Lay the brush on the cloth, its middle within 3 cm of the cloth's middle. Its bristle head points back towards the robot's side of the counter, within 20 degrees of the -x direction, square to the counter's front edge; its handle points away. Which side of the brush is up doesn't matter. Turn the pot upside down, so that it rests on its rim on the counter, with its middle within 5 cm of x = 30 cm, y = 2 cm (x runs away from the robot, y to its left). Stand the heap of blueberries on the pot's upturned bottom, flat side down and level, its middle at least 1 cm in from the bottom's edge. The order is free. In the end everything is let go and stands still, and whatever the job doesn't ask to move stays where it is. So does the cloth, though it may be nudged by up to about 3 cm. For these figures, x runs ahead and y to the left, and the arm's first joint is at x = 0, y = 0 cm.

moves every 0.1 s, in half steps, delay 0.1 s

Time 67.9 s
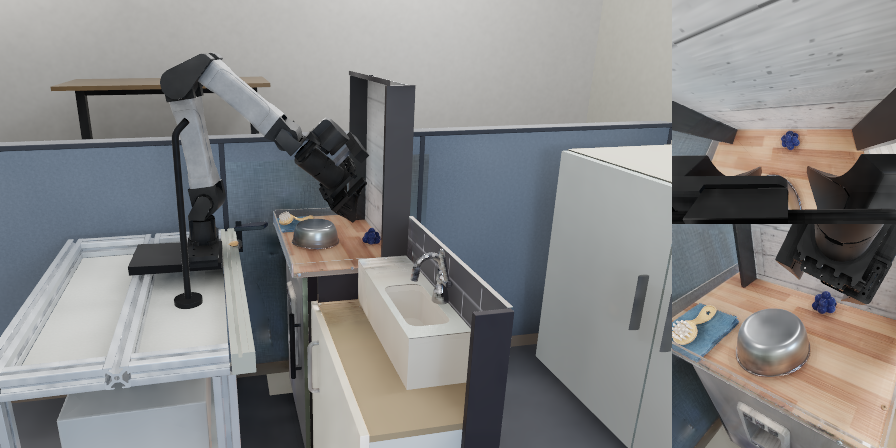C518 R513597575568565535523526406068

R519548506472518503500
R511556504477516507500
R512550502481512506500
R512540502484510505500
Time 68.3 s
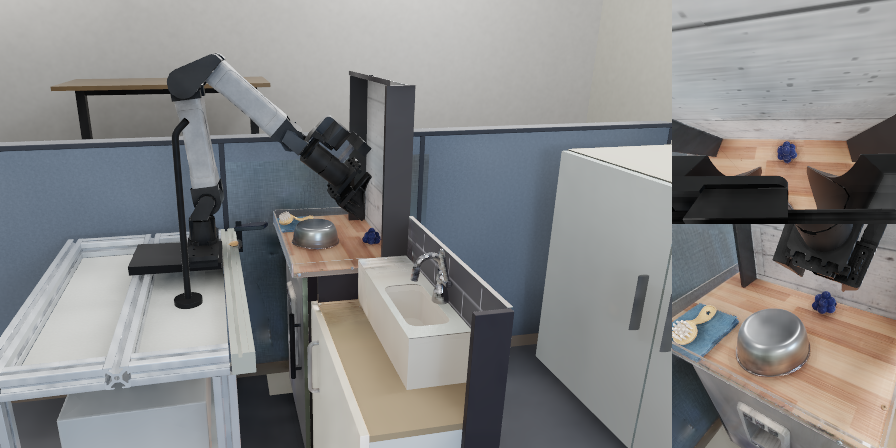C518 R518599578573565520519510402068

R509536503487508506500
R513528506491506503500
R516522509491504501500
R519518513492504499500
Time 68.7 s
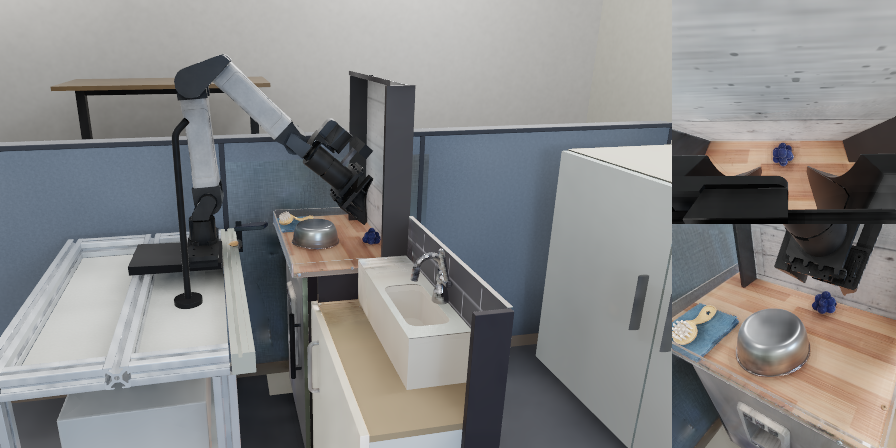C518 R520601578574566514516503401068

R515520511493502502500
R509520509
R504520506
R503520509
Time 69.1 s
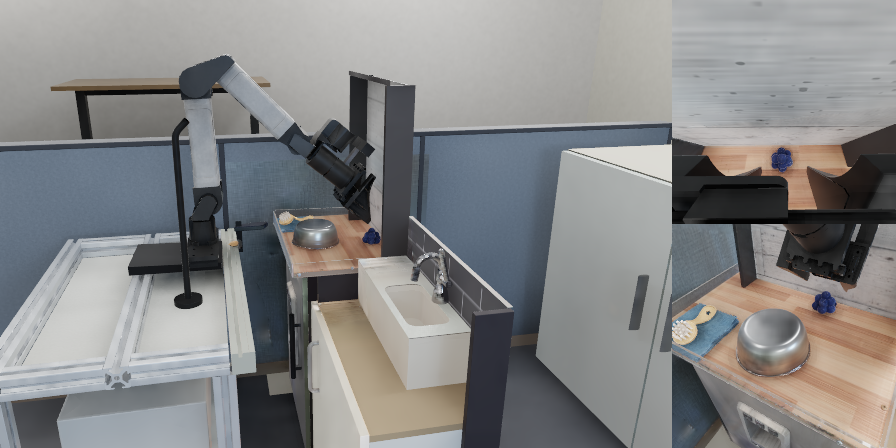C518 R522601578575565511514500401068

R501520509
R501520511
R499516508
R500508506
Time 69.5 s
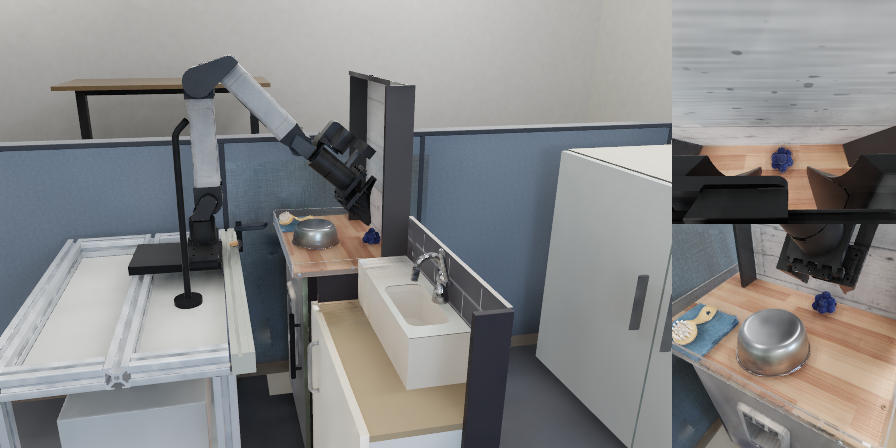C518 R522604579574567511515500401068

R501502503
hold
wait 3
R508516503
R513530504
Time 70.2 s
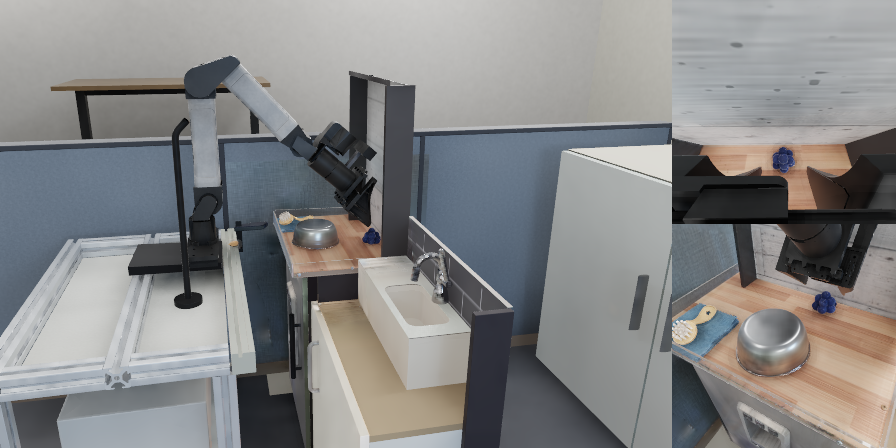C518 R523604579574566511515500401068

R511544504
R506544502
R504540501
R499534502
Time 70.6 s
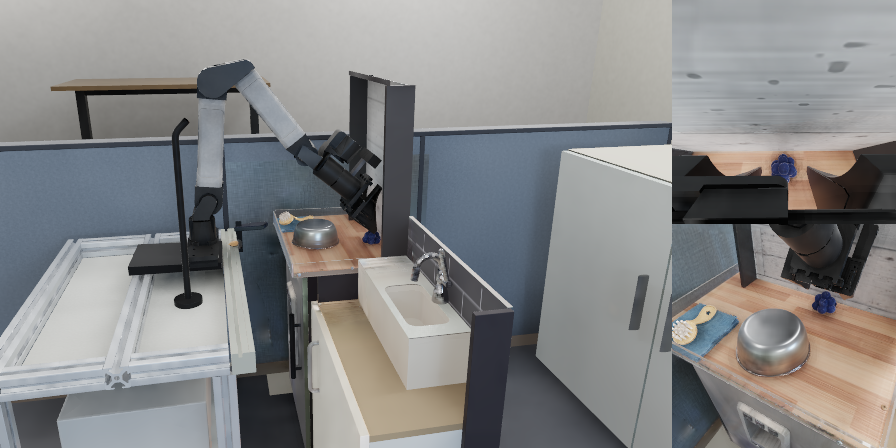C518 R526610580575566511515501401068

R494526500
R494522500
R494522498
R492528497
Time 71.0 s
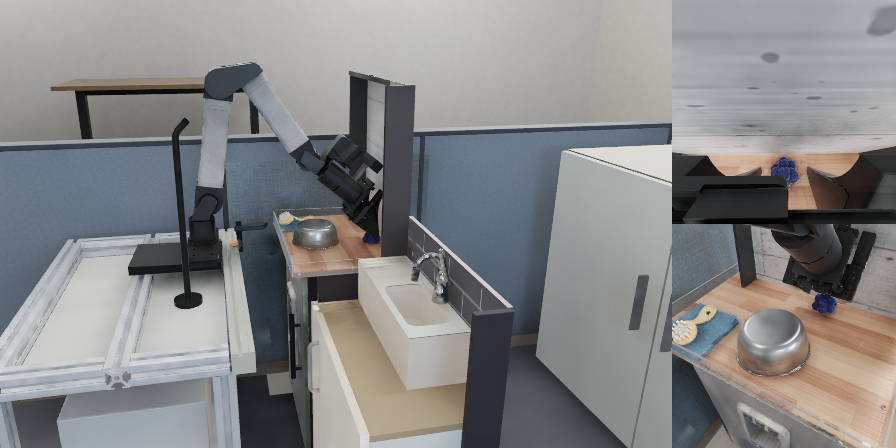C518 R527612580575565512515501401068

R490528499
R488526498
R486524497
R484522497
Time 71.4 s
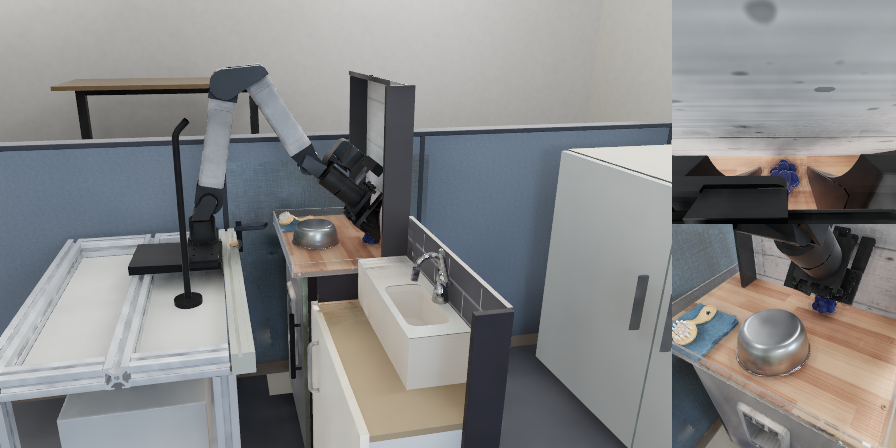C518 R528614581575565512515501401068

R482520496
R482518496498500506495
R482518496498500506495
R482518496498500506490
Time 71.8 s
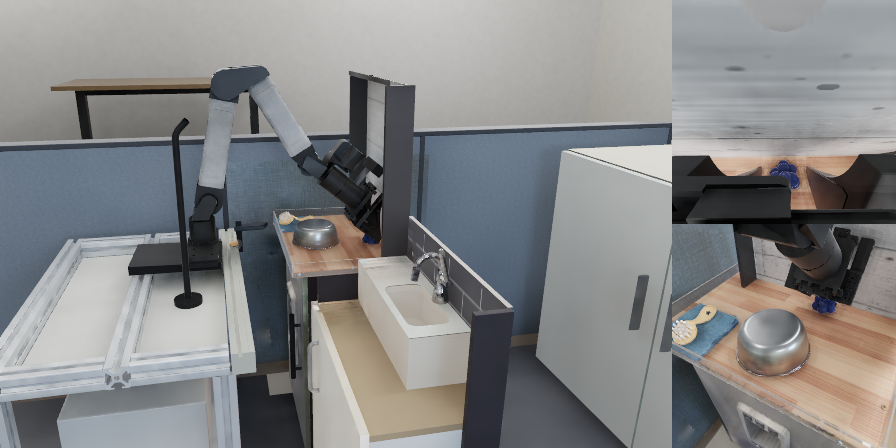C518 R528614581575565512515501401060

R482518496498500506490
R482516496499500504495
R488512498499500504490
R494506500499500502490
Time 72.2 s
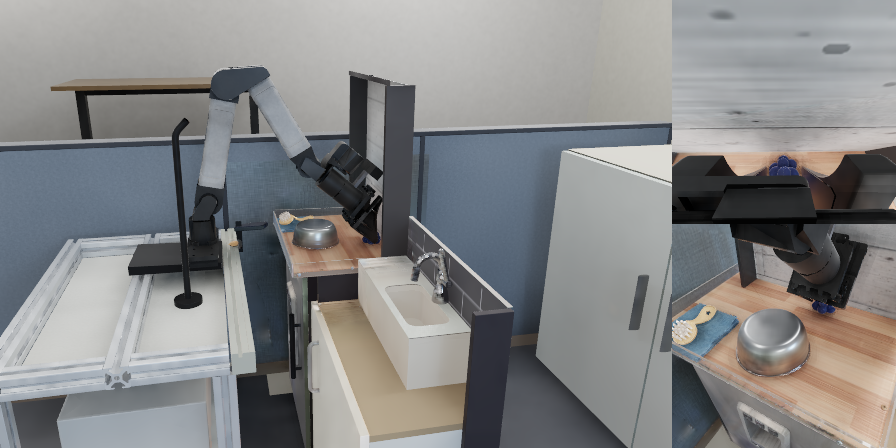C518 R526616580574567511515500401045

R498500499500500500490
R498500499500500500490
R500500500500500500495
R498500499500500500490
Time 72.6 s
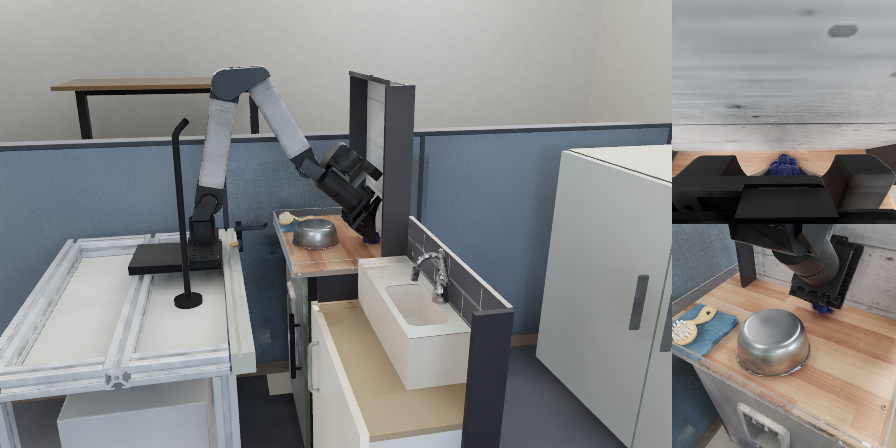C518 R526616580574567511515500401040

R498500499500500500495
R498500499500500500495
R498500499500500500495
R500500500500500500505
